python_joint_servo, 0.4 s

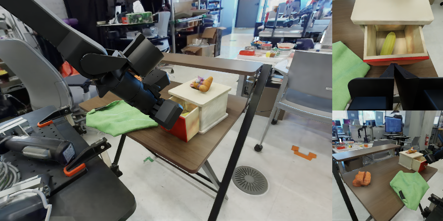R joints -23 119 67 -1 -13 -16, 464 -152 84, 63 -1 -78, -3 -100 -1, 0. Camera 211 -459 341, 55 65 -52, 73 -68 -8
arm.servo_j([-0.398, 2.080, 1.165, -0.009, -0.235, -0.288])
arm.gripper.move(0.000)

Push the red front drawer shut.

arm.servo_j([-0.375, 2.153, 1.295, -0.061, -0.220, -0.265])
